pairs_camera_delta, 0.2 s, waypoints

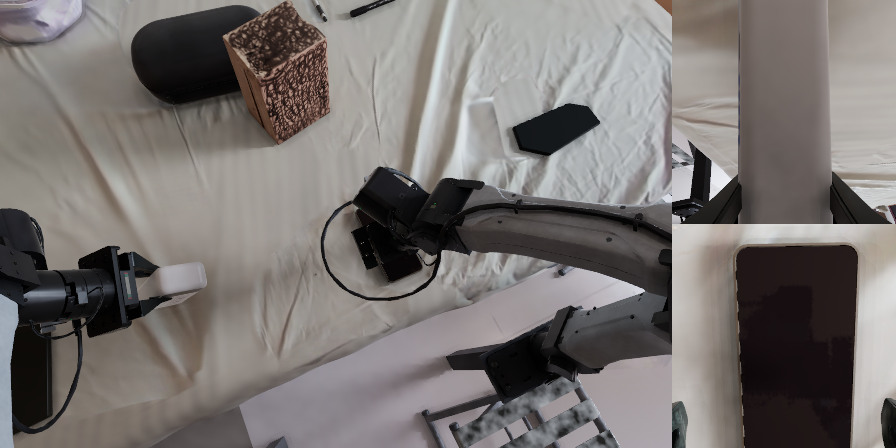R 96 24 694, -12 11 99, 92 -37 16, 97. L -256 90 556, 42 8 91, -26 -94 20, 38. Camera 708, 0 -35 -94

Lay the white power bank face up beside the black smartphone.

R: position x=-2 y=+0 z=-37 rotation rx=+3.6 ry=-0.9 rz=-2.4 grip=+1 | L: position x=+32 y=-22 z=-4 rotation rx=+1.7 ry=+9.3 rz=-8.9 grip=-38
